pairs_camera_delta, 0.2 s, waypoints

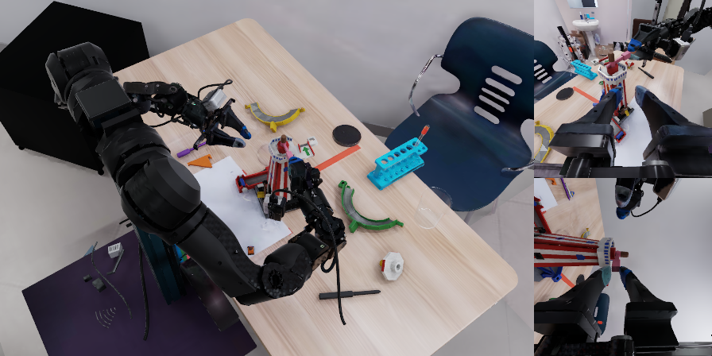R 56 -34 1075, -33 -74 59, -3 -61 -79, 13. L -48 -85 1110, 87 49 -8, -45 72 -52, 19. Camera 1094, 1 -57 -82

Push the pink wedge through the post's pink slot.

R: position x=-2 y=-6 z=+3 rotation rx=-0.1 ry=+0.1 rz=-0.3 grip=-13 | L: position x=+0 y=+0 z=+0 rotation rx=+0.1 ry=+0.0 rz=+0.0 grip=+1
